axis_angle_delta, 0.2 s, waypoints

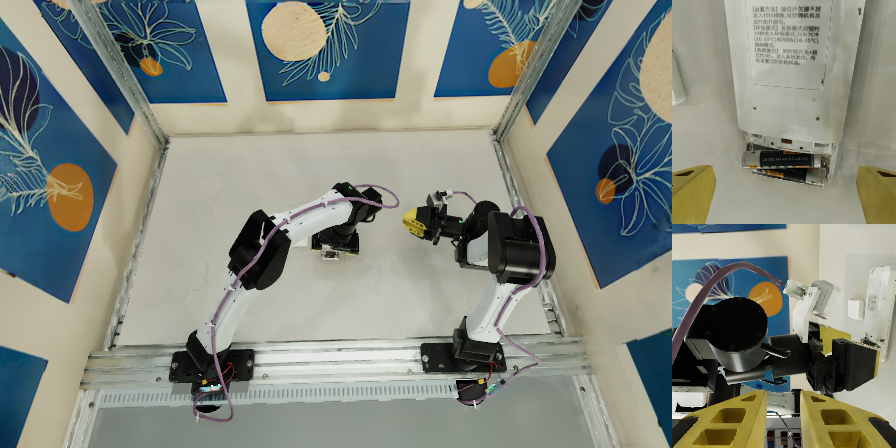R 318 -187 145, 24 97 0, -2 0 -100, 16. L 293 7 35, 4 21 -98, -6 -97 -21, 71. Camera -176 3 956, 51 -1 -86, -3 -100 -1

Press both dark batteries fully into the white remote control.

right position: 0.0 0.0 0.0; rotation: -0.07 -1.00 0.02 0.1; gripper: 1.6
left position: 0.1 0.0 -0.8; rotation: -0.29 0.02 -0.96 1.5; gripper: 7.2
